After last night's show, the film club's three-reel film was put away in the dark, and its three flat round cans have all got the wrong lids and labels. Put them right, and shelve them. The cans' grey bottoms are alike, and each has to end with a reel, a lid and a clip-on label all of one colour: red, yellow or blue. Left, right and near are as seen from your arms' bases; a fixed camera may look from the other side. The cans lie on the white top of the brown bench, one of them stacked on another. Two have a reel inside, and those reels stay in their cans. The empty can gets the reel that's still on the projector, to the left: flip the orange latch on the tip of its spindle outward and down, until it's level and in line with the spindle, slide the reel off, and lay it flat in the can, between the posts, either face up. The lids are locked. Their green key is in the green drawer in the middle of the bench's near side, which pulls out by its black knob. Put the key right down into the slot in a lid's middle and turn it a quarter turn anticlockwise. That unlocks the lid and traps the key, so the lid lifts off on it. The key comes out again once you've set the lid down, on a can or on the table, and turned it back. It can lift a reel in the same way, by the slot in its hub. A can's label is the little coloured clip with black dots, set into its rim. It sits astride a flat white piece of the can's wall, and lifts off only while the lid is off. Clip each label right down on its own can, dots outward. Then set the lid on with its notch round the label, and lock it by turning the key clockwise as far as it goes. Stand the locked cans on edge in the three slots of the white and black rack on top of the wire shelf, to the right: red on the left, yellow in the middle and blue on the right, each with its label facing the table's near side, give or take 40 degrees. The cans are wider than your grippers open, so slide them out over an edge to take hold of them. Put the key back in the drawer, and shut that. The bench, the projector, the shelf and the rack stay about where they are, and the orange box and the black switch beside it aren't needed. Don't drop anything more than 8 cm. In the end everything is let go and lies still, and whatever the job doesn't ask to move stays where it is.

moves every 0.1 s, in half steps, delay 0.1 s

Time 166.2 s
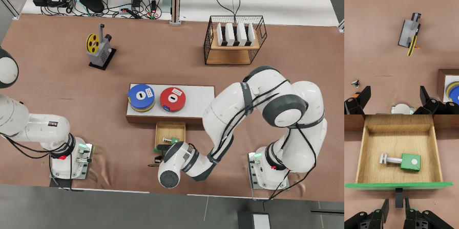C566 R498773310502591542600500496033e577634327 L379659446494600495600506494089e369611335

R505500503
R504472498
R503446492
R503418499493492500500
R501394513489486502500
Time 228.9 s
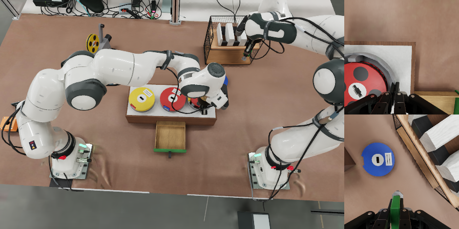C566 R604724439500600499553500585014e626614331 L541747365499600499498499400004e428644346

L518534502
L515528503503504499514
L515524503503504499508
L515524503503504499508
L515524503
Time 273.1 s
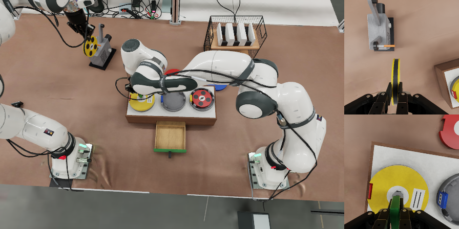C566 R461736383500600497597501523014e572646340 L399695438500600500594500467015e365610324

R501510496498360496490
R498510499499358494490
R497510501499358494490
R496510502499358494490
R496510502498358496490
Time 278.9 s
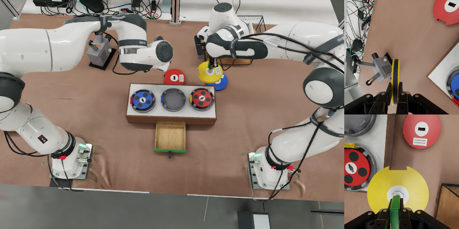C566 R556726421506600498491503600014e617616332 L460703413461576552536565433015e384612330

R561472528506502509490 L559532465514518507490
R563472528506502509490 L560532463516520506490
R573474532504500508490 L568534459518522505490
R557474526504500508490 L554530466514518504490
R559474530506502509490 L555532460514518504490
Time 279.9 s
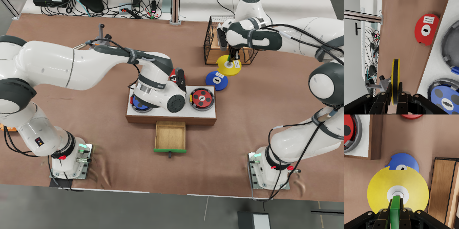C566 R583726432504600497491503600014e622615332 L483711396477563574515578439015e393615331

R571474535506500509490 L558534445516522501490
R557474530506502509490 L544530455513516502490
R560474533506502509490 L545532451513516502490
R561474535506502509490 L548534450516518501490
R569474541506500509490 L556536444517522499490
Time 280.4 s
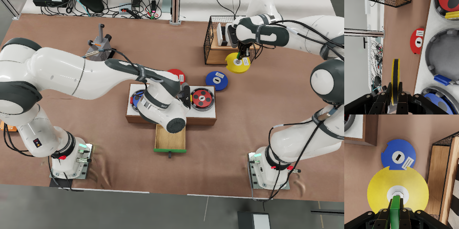C566 R597726436504600497491503600014e624615332 L493715386487556582507583444015e398617331

R552474537507500507490 L543532454513516502490
R528474530507502507490 L537544459511512502490
R502474526506502506490 L529548471509510501490
R488474521506500506490 L530550477509508501490
R487476520506500506490 L524546482507506500490
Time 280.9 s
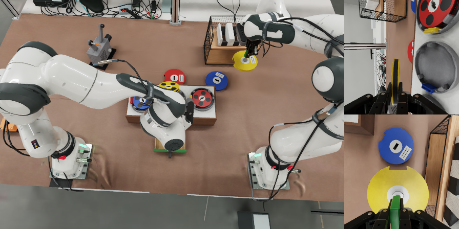C566 R606726439503600497491503600014e626615333 L500720378497550587501587450015e404620332

R488476518504500508490 L518544488
R488478518504500508490 L513538494
R490480515506500506490 L510532499
R495486511 L509530501
R499492504 L511528502
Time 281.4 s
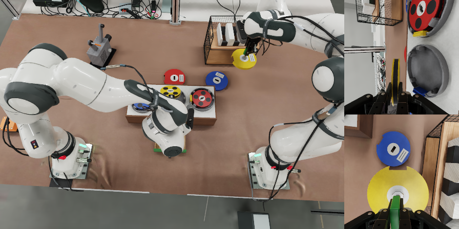C566 R604723441501600499491501600014e626615333 L501727375500548588500588452015e408622333

L508528503
L508528503
R502500497 L508526503
R501500496 L509520501
R501500496 L509516501
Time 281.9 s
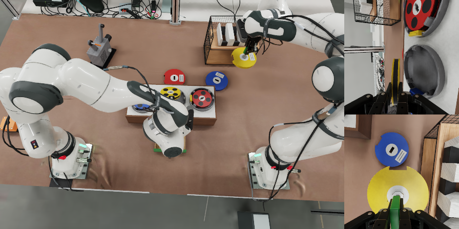C566 R605723442500600500491500600014e626615333 L501730375499548588500588452015e410623334

R499500494 L509512501
R499500494 L509510501
R499500494 L508508503
R501500496 L506510502
L504508501
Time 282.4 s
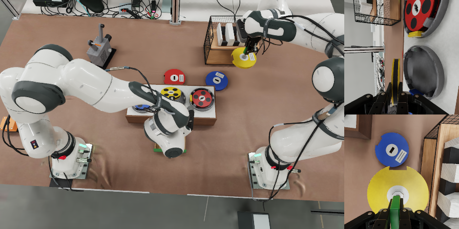C566 R604723442500600500491500600014e626615332 L502731376499547588500588453015e411624334

L503506499
hold
hold
L498496499
L498496499
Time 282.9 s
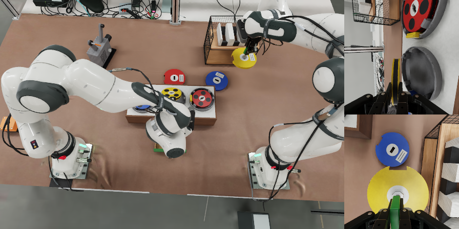C566 R605723441500600500491500600014e626614332 L503732376499547588500588453015e413626335

L498496499
L497496501
L497496501
L497496501
L497496501
L497496501
L497496501
L497496501
L497496501
L497496501
L497496501
L497496501
L497496501
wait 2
L496502499
L496502499
L496502499
L506508499
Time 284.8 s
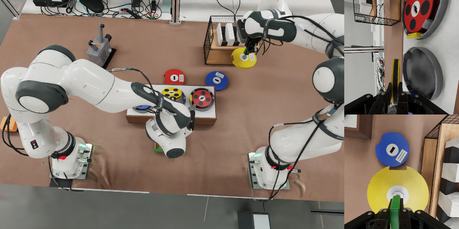C566 R605723441500600500491500600014e626614332 L503731376499547588500588453015e413625335

L512514496
L518518495500502500490
L521520494
L521528494
L518534495
L518540495
L516542494
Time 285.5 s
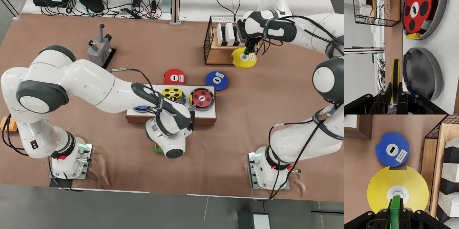C566 R605723441500600500491500600014e626614332 L503732375500547588500588453015e413626335

L518538495
L518532495
L518526495
L517522497
L518520498
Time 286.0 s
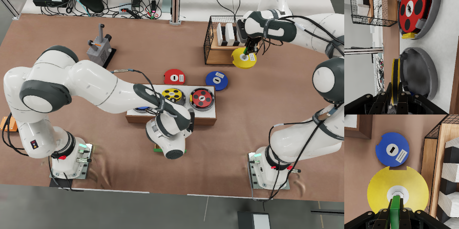C566 R605723441500600500491500600014e626614332 L503735375500547588499588453015e414627336

L517518497
L514514500
L509508501
L503502502
hold
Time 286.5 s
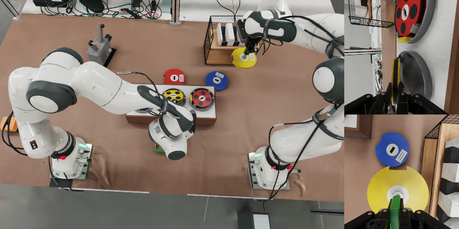C566 R605723441500600500491500600014e626614332 L505737375500547588500588453015e417629336

L497494501
L498494499
L498494499
L498494499
L497494501
L497496501
L497496501
L497496501
L497496501
L497496501
L497496501
L497496501
L497496501
L496498499
L496498499
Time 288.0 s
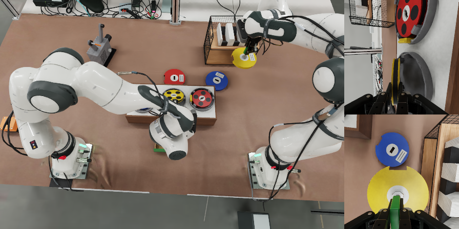C566 R604723441500600500491500600014e626614332 L506737375500547588500588453015e417629337

L496500499
L496508499
L496516499
L497516501499500502514
L499516502500500500509
L501516506500500500518
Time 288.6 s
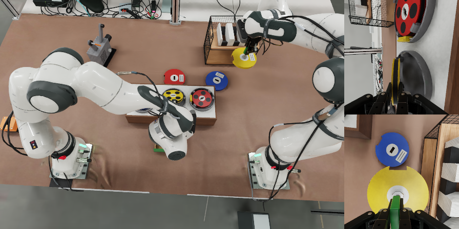C566 R604723441500600500491500600014e626614332 L505737375499547588499588453019e417629336

L503516507500500500511
L502518508498500499517
L503520507498500499510
L504522508498500499517
L504524508498500499509
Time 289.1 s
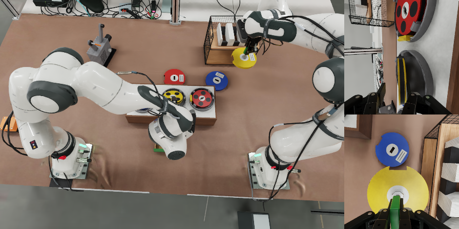C566 R604723441500600500491500600014e626614332 L505738376499546589499589454042e417629337

L505526511498500499517
L505528511497500498510
L507528507497500498509
L507528504
L508524488
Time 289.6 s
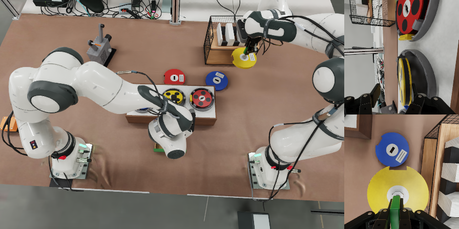C566 R604723441500600500491500600014e626614332 L504738377499545589499589455060e417629337

L508520477
L507516464
L507512454
L503502452
L498492453
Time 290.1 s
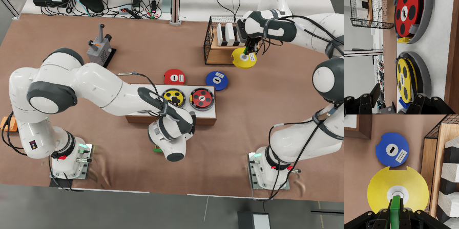C566 R604723441500600500491500600014e626615332 L506737373502545589499589455060e417629336

L494472451494494501500
L494454448494492501500
L493462460494492501500
L496476473493494503500
L494496487492494504500
